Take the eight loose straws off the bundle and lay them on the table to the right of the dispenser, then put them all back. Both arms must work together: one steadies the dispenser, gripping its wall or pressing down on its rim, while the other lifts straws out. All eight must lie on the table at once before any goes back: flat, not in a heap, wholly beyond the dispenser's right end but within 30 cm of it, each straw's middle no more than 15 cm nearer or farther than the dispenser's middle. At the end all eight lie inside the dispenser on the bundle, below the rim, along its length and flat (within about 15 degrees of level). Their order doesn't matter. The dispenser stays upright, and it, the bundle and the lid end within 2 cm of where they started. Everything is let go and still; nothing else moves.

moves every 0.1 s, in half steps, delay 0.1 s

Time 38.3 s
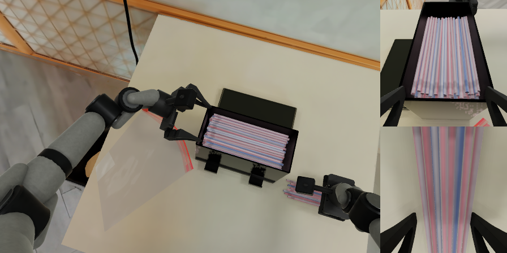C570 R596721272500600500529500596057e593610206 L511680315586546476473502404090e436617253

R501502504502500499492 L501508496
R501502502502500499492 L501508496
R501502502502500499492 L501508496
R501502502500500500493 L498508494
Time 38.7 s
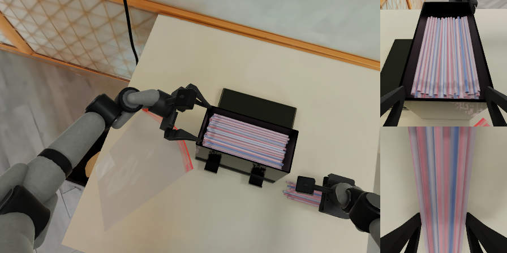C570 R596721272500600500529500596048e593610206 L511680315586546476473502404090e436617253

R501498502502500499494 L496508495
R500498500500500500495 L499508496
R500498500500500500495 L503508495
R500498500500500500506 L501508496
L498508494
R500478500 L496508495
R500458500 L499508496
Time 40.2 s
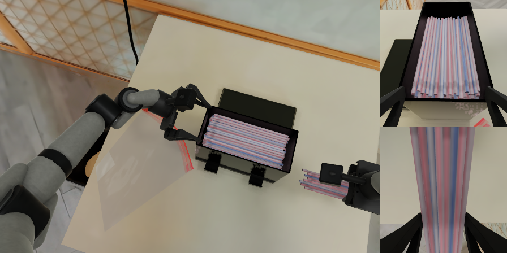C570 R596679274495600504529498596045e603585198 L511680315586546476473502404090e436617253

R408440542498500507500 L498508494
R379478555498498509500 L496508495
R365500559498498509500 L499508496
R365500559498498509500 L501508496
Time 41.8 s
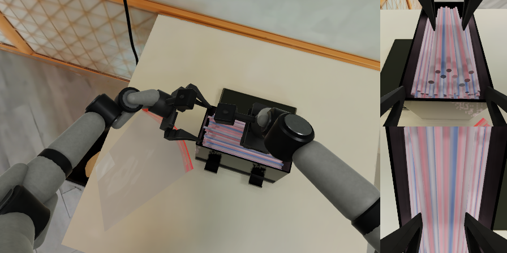C570 R539682305486599505529499596045e578601229 L511680315586546476473502404090e436617253

R511528497493500485500 L497508497
R501532496492500481500 L499508496
R499526496493500483500 L501508496
R496518495494500487500 L498508494
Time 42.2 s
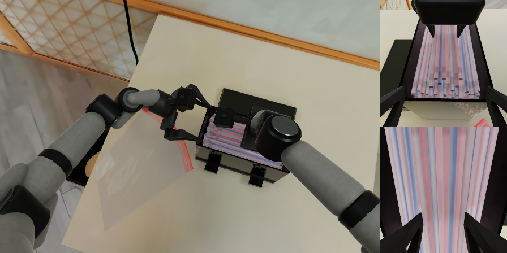C570 R540687305496600503529499596044e574602231 L511680315586546476473502404090e436617253

R499508496496500493500 L496508495
R496502495 L499508496
R501498496496500499518 L501508496
R503500495496502499518 L501508496
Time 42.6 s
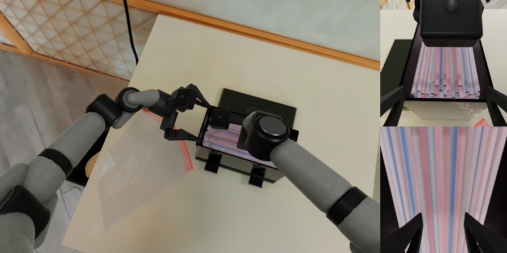C570 R540689305500600501529499596050e572602233 L511680315586546476473502404090e435617253

R501480496498500501512 L496492495
R501460496 L496474495
R499432498 L484458496
R506420494 L471444509
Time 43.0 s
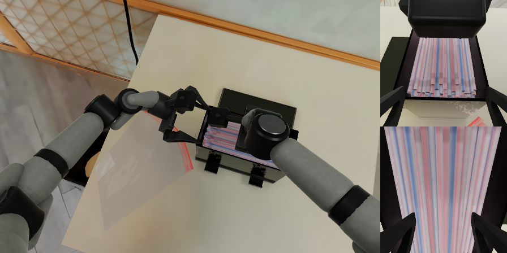C570 R539684306500600502528498596062e573600233 L510680313584548476473499404090e433615253

R512418490498502499518 L465444517
R513420488498502499518 L467448516
R512436484496502499521 L486460510
R512448484496500501512 L502468508505504496500
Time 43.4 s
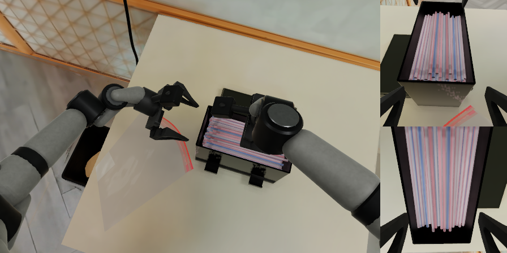C570 R540668305500600502528498596083e577591233 L501675313584549476474498403090e428611251

R506474486496500501507 L511472507505504496500
R505492490 L512472507505504496500
R502500491 L513474509503502495500
R499500490 L513474509503502495500
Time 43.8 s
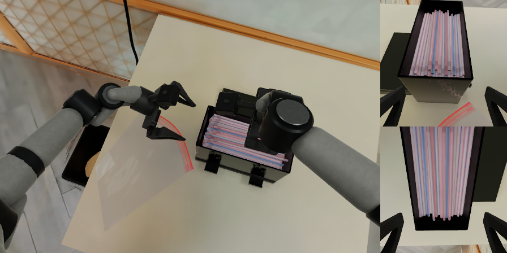C570 R541664304500600503528497596089e579588232 L501675313584549476474498404090e427611251

R499502490 L509480508
R499502490 L507488502
R500500494 L504494501
R501500496
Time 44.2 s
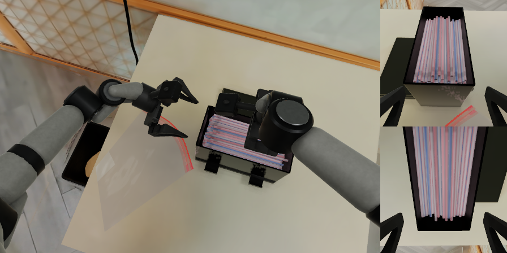C570 R541664304500600501528499596089e579588232 L502672314585548476473500404090e427610252

hold
hold
hold
hold
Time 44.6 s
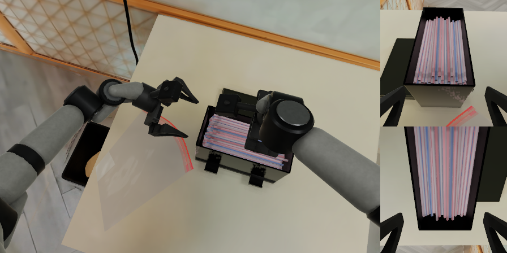C570 R541664303500600501528499596089e579588232 L502672314585548476473500404090e427610252

hold
hold
hold
hold
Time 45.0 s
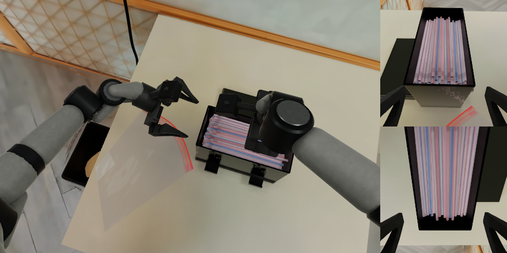C570 R541664303500600501528499596089e579588232 L502672314585547476473500404090e427610252

hold
hold
hold
hold
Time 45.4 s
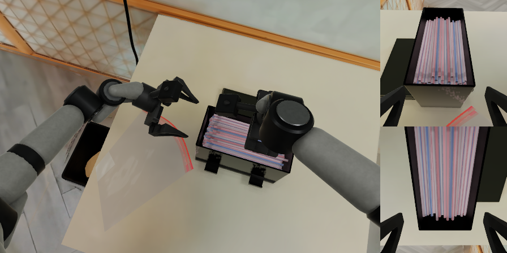C570 R541664303500600501528499596089e579588232 L502672314585547476473500404090e427610252

hold
hold
hold
hold
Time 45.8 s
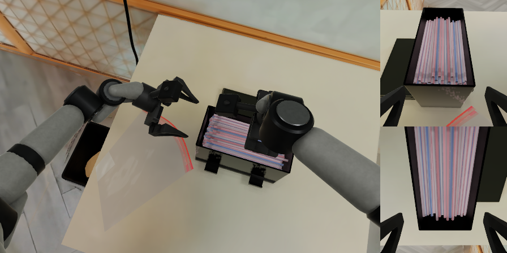C570 R541664303500600501528499596089e579588232 L502672314585547476473500404090e427610252

done
